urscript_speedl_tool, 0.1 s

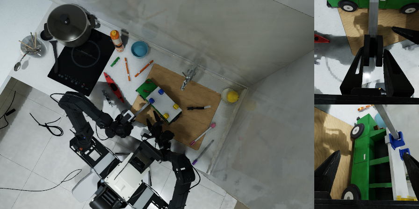R -27 1346 142, -38 26 89, 42 -81 41, 92. L -140 1302 126, 47 76 45, 70 -1 -72, 25. Camera 1458, 1 99 16, 100 -1 0

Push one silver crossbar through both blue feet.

speedl(in_tool([0.000, 0.000, 0.000, 0.00, 0.00, 0.00]), a=5) # right
rq_move(0) # right
speedl(in_tool([0.015, 0.002, 0.017, 0.00, 0.01, -0.02]), a=5) # left
rq_move(255) # left
